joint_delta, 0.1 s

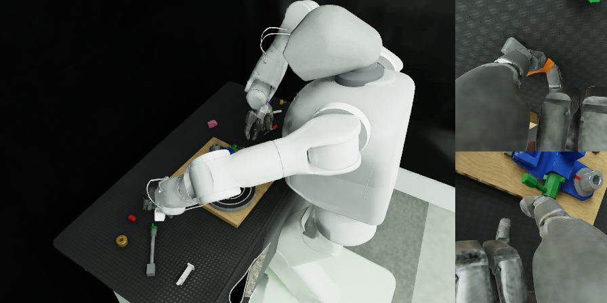R joints 123 -8 -80 97 65 -20 -28, 370 -137 88, -5 66 -75, 36 71 60, 24, tips -42 -80 196, -38 -109 194, -21 -77 97, -3 -80 91, 17 -87 79. L joints 85 -41 -41 64 -99 -14 -5, 497 322 21, 3 16 -99, 98 -19 0, 8, tips -39 92 189, -39 105 190, -20 80 101, 0 82 92, 19 85 84. Camera -75 837 1086, 35 -61 -71, -86 -51 1

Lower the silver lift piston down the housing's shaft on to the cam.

R500500500500500500500502i500500500 L507494499510499504498492
